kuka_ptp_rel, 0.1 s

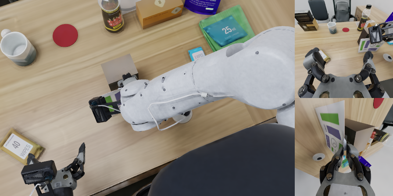R joints 33 -98 -54 -93 3 13 38, 468 -11 143, 50 0 -87, 87 0 50, 8. L joints 126 -80 -92 -136 78 -4 -15, 356 228 217, 95 -18 -25, -17 -98 3, 120. Camera 180 49 1039, 25 -10 -96, -39 -92 0

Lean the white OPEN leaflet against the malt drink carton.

R: PTP_REL {A1 -0.49, A2 0.45, A3 0.50, A4 -0.01, A5 -1.17, A6 0.29, A7 0.76}
R: GRIP(0.0)
